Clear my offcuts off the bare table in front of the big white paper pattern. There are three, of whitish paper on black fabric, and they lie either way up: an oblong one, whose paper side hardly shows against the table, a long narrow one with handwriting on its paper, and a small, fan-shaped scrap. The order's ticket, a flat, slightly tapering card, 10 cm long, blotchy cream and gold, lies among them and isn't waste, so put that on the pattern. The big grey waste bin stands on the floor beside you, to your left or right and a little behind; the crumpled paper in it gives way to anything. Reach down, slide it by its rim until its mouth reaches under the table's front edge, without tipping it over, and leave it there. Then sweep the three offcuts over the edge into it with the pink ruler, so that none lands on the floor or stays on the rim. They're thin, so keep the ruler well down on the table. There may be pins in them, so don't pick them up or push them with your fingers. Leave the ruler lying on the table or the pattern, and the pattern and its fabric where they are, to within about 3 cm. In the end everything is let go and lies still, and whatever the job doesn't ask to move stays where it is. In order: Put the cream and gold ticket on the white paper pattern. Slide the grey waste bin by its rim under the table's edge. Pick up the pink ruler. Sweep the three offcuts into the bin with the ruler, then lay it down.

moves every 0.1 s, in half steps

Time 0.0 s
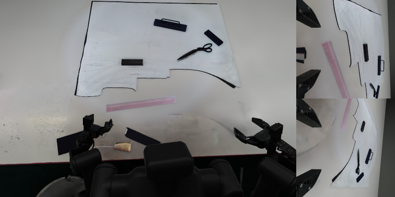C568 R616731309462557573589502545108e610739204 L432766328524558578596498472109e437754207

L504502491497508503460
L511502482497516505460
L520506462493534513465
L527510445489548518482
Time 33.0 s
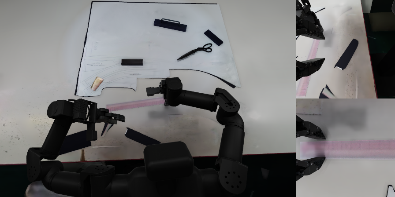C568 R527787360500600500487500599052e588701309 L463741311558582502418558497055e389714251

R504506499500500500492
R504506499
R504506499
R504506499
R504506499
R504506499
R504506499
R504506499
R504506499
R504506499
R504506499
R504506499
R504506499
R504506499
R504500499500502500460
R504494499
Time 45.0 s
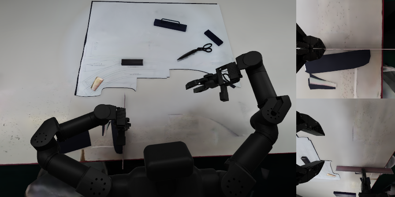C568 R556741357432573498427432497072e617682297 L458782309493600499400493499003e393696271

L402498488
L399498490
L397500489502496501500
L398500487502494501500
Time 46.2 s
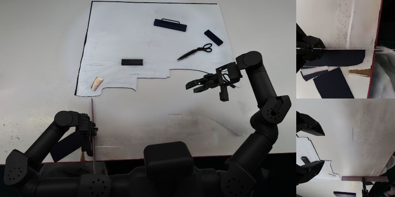C568 R556741357432573498427432497072e617682297 L414782302492600498401492486003e382690242

L497496503
L497496503
L499498504
hold
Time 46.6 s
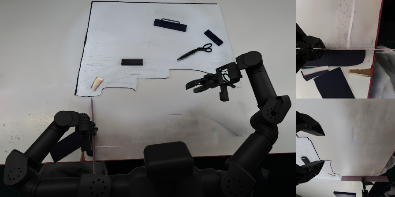C568 R556741357432573498427432497072e617682297 L414782302492600499401492486003e382690242

hold
L494500500500498500500
L490500499500494500500
L478500498500488500500
L468500496500484500500
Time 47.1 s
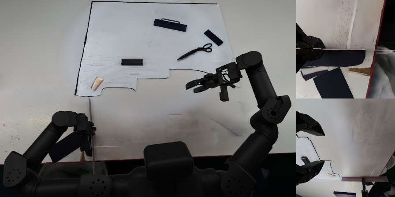C568 R556741357432573498427432497072e617682297 L411782302492600498402492480003e382690240

L455502490500476500500
L450502487500470500500
L447502480500466500500
L447502474498466499500
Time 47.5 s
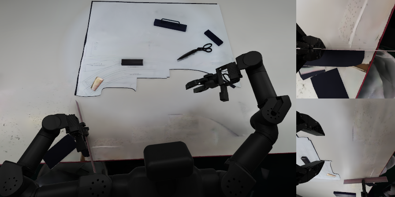C568 R556741357432573498427432497072e617682297 L401781300493600498409493460003e382689233

L449504468498464499500
L449506466498464499500
L451506460498466499500
L449508460498466501500
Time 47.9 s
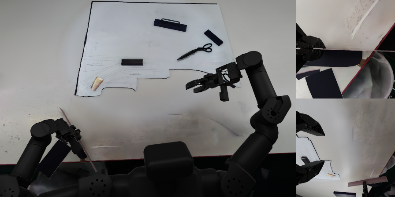C568 R556741357432573498427432497072e617682297 L391781294494600497422494438003e383688224

L451506458496464501500
L454506457496464499500
L454506457498466499500
L454506455498466501500
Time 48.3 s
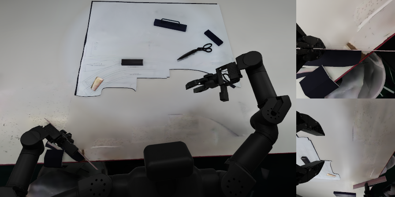C568 R556741357432573498427432497072e617682297 L382781288495600495437493422003e384687217

L458506456498464499500
L458506454498464499500
L461506452498464499500e510482470
L463506451496464499500e510480472
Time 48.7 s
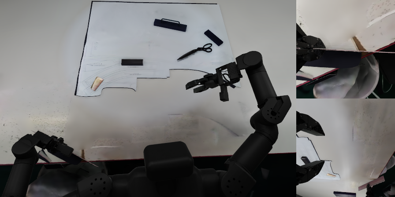C568 R556741357432573498427432497072e617682297 L373782280498600495462494408003e386685208

L464506449496464501500
L468506450498462501500
L478506451498462499500
L484504450496462499500
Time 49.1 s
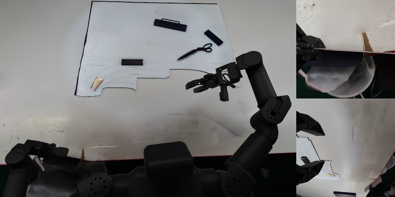C568 R556741357432573498427432497072e617682297 L366782271499600494490493401003e389683202

L491504456496468499500
L500506463498472499500
L505504474498480499500
L507504481499488498500
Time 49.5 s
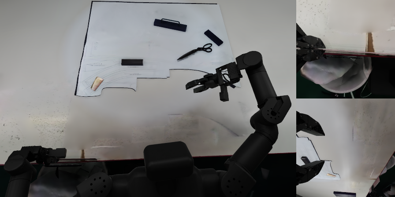C568 R556741357432573498427432497072e617682297 L365782265500600493507493401004e392682197

L507506489
L505504495
L505504497
L505504497
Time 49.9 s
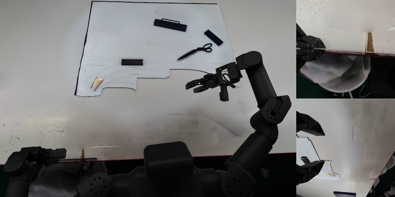C568 R556741357432573498427432497072e617682297 L365782264500600493509493401003e392682197

L505504497
L505504497
L505504497
L505504497
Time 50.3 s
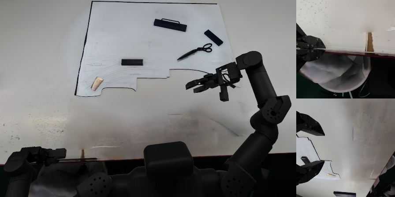C568 R556741357432573498427432497072e617682297 L365782264500600493509493401003e392682197

L505502497
L503502497
hold
hold
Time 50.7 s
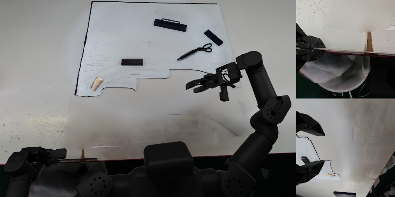C568 R556741357432573498427432497072e617682297 L365782264501600493509493401003e392682197

L501500498500500500496
hold
hold
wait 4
L500490500
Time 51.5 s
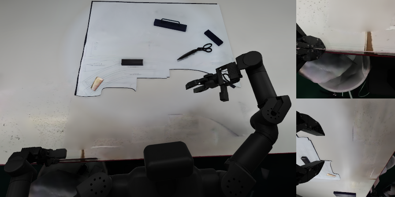C568 R556741357432573498427432497072e617682297 L366782264501600492509492401002e392682196

L500480500
L498476522510502503499
L499478543520504503499
L501486560528504503499
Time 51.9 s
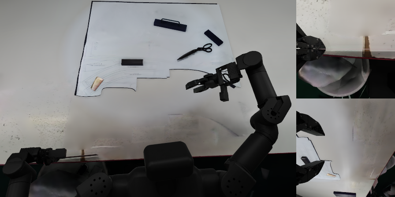C568 R556741357432573498427432497072e617682297 L366780267501600498508498400002e393682194

L500492572534506503499
L502498569532506502499
L501500560529504501499
L501506544518502501499
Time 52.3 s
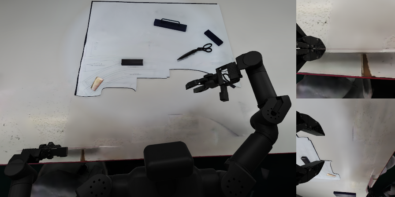C568 R556741357432573498427432497072e617682297 L367779281500598521504521402002e394685193

L498512531508500500499
L496512522
L494508513
L494502507
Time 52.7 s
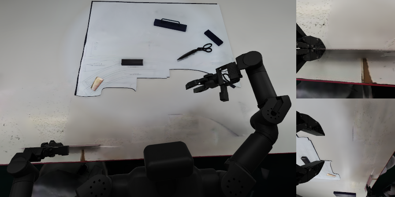C568 R556741357432573498427432497072e617682297 L367782284500597524504524403002e393686195

L494498507
L497498505
L497496505
L497496505
L497496505
L497496503
L498498501
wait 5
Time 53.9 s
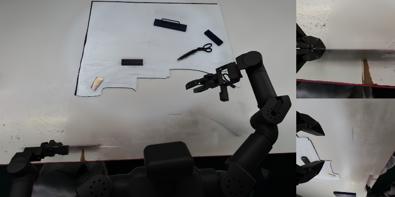C568 R556741357432573498427432497072e617682297 L367782285500597525504525403002e393686195

L500500500501500502540
L500500500502500501540
L504500501501502498540
L500500500500500500540
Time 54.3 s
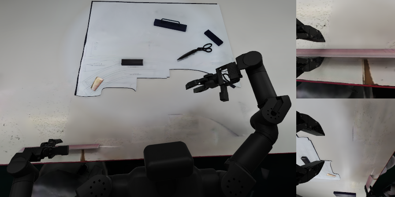C568 R556741357432573498427432497072e617682297 L366782285499597525504525403046e393686195

L500500500500500500540
L502500501500500500540
L502500501500500500534
L500500500500500500522
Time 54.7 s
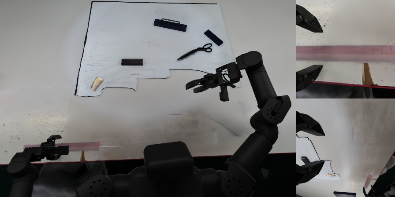C568 R556741357432573498427432497072e617682297 L367782285499597526504526403094e393686195

L500500500500500500511
hold
hold
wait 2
L499484496
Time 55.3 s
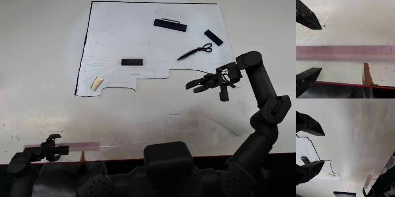C568 R556741357432573498427432497072e617682297 L367781285499597525504525403101e393686194

L500468494
L501434490
L502408486
L497400487
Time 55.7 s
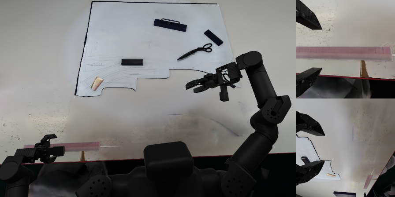C568 R556741357432573498427432497072e617682297 L367767282500597525504525403101e396684190

L499404487
L499430489
L498456493e508480492
L501482496e502482499
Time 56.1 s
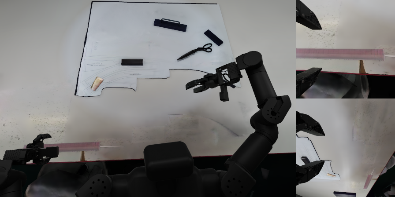C568 R556741357432573498427432497072e617682297 L367755280499597526504526403101e399681186

L501494498
hold
hold
hold
hold
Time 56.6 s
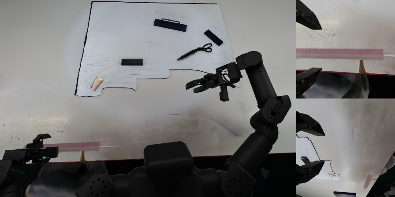C568 R556741357432573498427432497072e617682297 L367754280499597526504526403101e399680186

hold
hold
hold
hold
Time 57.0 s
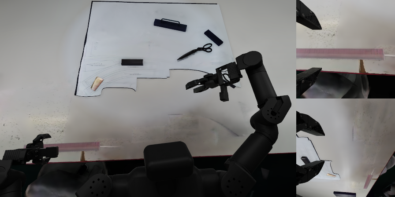C568 R556741357432573498427432497072e617682297 L367754280499597525504526403101e399680186

hold
hold
hold
hold
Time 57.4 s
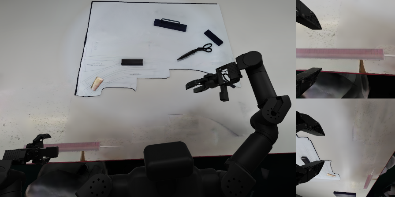C568 R556741357432573498427432497072e617682297 L367754280499597526504526403101e399680186

hold
hold
hold
hold
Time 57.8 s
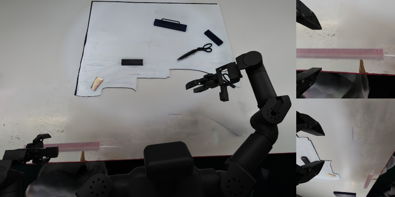C568 R556741357432573498427432497072e617682297 L367754280499597526504526403101e399680186

done
